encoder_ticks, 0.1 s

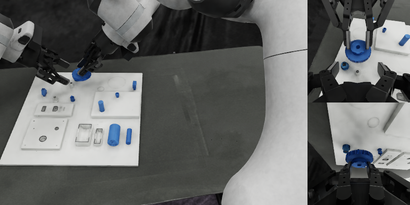R joints -4 47 27 -94 41 141 26, 649 86 87, -2 71 -71, -100 -2 1, 31. L joints 8 40 -6 -100 -52 124 84, 647 143 73, 1 -71 -71, -100 -2 0, 76. Camera -120 -5 707, 67 -13 -73, -18 -98 1
2002,2586,2355,977,2515,3650,2339,31,2142,2505,1975,912,1454,3456,3003,76

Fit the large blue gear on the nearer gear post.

2002,2586,2355,977,2515,3650,2339,0,2132,2511,1964,915,1452,3473,2993,76
